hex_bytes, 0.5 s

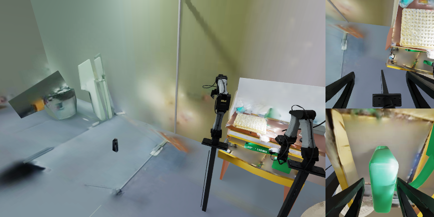R 1028 999 1092, 14 99 10, 59 -16 79, 62. L 522 540 1400, 21 87 44, 90 0 -44, 98. Camera 866, 0 42 91, 100 0 0

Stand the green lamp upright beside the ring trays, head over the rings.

7FC80181C7EC7F67F382D800800800800800800000
